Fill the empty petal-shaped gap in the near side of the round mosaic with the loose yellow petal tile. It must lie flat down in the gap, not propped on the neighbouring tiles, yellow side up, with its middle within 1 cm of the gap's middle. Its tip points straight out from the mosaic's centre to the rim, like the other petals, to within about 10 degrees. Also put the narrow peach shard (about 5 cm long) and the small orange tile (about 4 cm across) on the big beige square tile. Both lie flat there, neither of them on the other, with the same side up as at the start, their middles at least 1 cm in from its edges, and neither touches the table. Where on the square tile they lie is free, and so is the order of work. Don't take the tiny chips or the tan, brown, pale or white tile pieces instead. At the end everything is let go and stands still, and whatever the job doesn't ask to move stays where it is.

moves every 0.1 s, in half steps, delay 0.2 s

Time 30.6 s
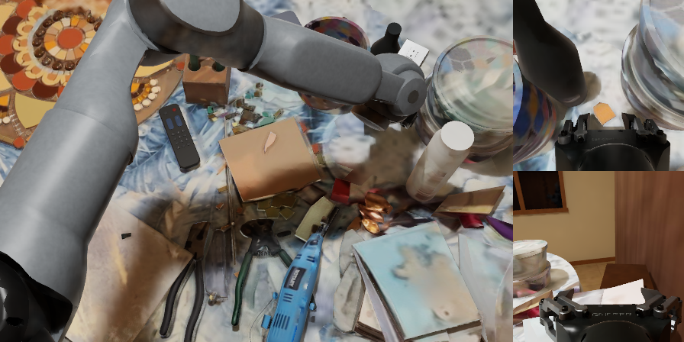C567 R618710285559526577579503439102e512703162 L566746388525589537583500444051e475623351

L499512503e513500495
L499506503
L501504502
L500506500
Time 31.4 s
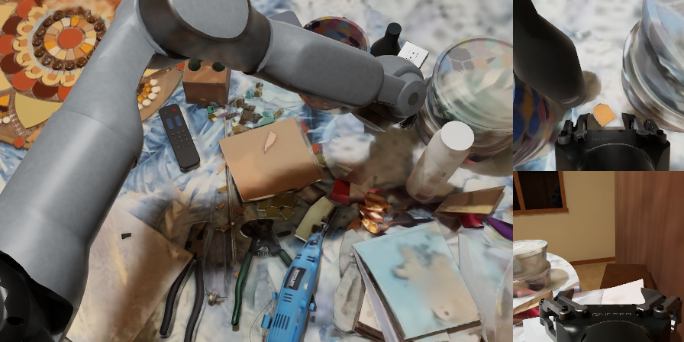C567 R618710285559526577579503439102e512703162 L567748389525589537583500444051e476624350

L497512499
L500500500
L500500500
hold
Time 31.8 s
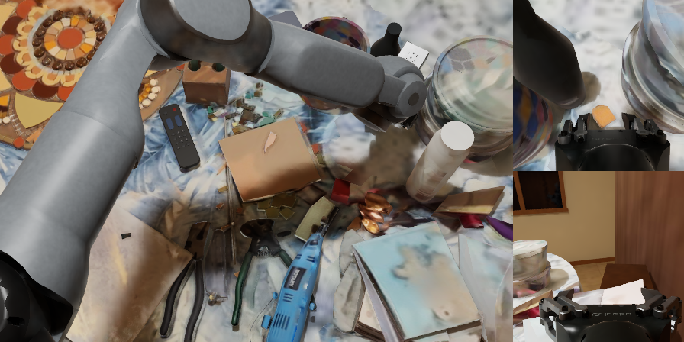C567 R618710285559526577579503439102e512703162 L567748389525589538583500444051e477624350

hold
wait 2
L497502495500500500495
L496500493502500499495
L497500495
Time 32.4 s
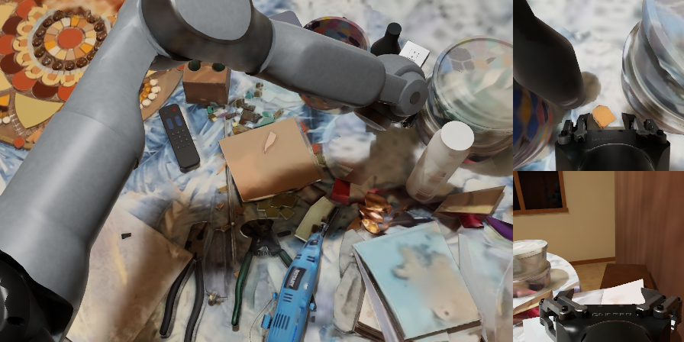C567 R618710285559526577579503439102e512703162 L567748389525589537583501444050e477624350

L496500497
hold
hold
hold
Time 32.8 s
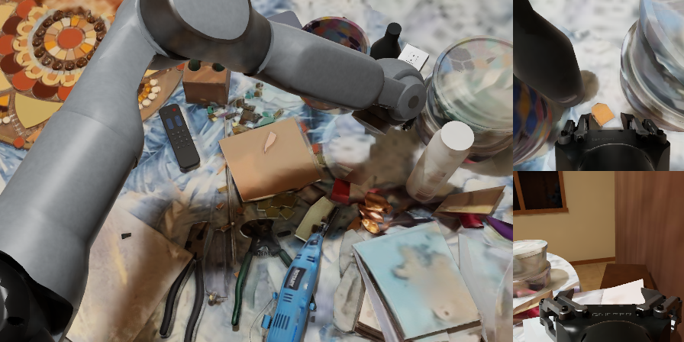C567 R618710285559526577579503439102e512703162 L567748388525589538583500444047e476624350

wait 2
L498500501500500500478
L498500501500500500478
L498500501500500500485
L500500500500500500490
L500500500500500500489
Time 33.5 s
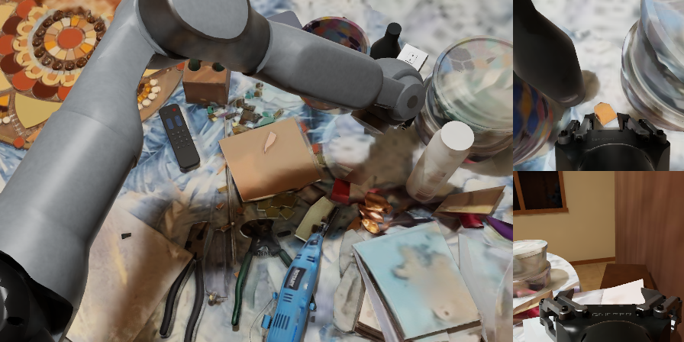C567 R618710285559526577579503439102e512703162 L567748389525589538583500444036e475623351

L500500500500500500489
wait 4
L490482485
L477462471
L469460457
L459470447
L452478442
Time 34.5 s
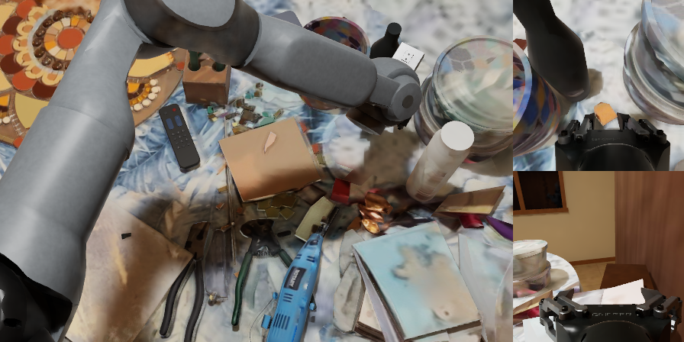C567 R618710285559526577579503439102e512703162 L562742385525589539583501444036e471619352

L451484445
L449490449
L443492451496502500490
L442494452
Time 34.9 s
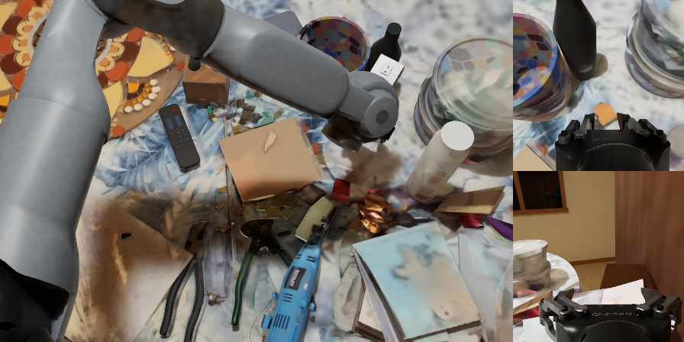C567 R618710285559526577579503439102e512703162 L551739376525589539583501444036e461614355

L440496458
L439500456
L439502461
L438504463e444504502
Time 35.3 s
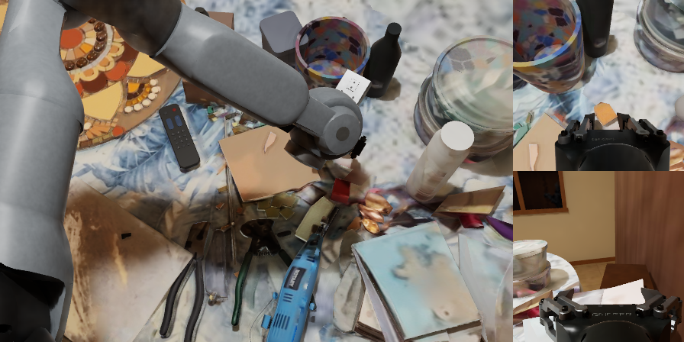C567 R618710285559526577579503439102e512703162 L538738368525589537583500444036e450612356

L436504463
L435508465
L437510469
L444510474
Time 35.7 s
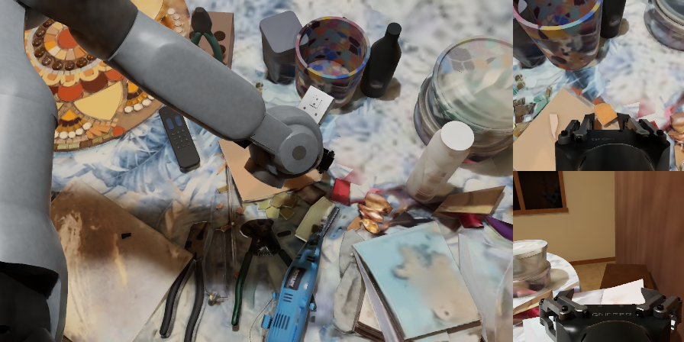C567 R618710285559526577579503439102e512703162 L524739362525589537583500444036e439612356

L462506480
L472510490
L477514497
L476518495
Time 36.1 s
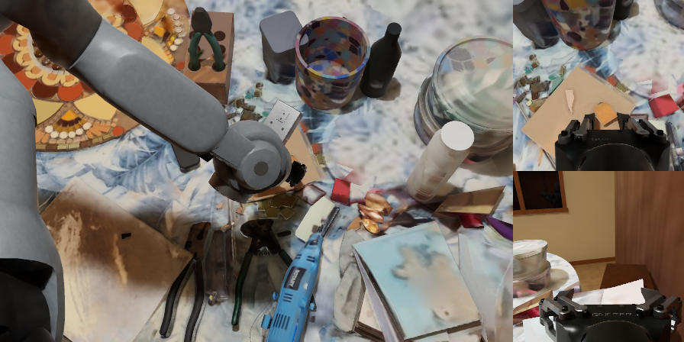C567 R618710285559526577579503439102e512703162 L515741359525589537582500443036e431613355

L480516493
L485512494
L489510497
L489510497
